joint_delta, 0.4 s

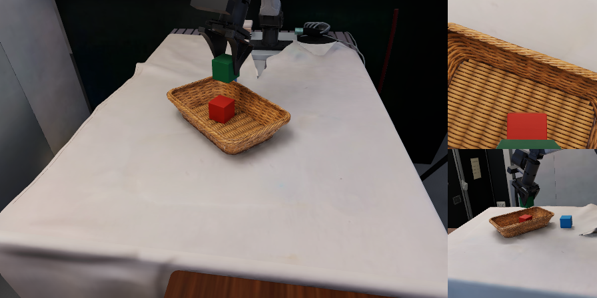R joints -8 123 113 -50 9 16, 491 -90 136, 46 -24 -86, -45 -89 0, 44. Camera 1209 17 453, -77 -14 -62, -15 99 -3

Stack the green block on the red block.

R494513489529494495485
